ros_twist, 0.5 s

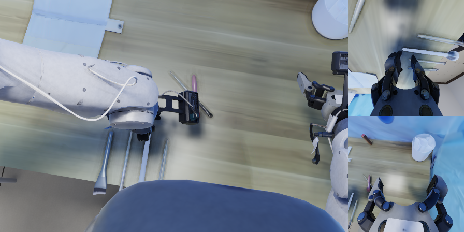R 455 -239 205, 80 14 -58, 16 -99 -2, 121. L 314 112 48, -3 -6 -100, -98 -21 4, 21. Camera 188 26 1030, 16 3 -99, 18 -98 0

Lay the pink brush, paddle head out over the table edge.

right_twist: {linear: {x: 0.000, y: 0.000, z: 0.000}, angular: {x: 0.00, y: 0.00, z: 0.00}}
right_gripper: {position: 0.121}
left_twist: {linear: {x: 0.111, y: -0.086, z: 0.001}, angular: {x: 0.05, y: -0.04, z: -1.46}}
left_gripper: {position: 0.021}
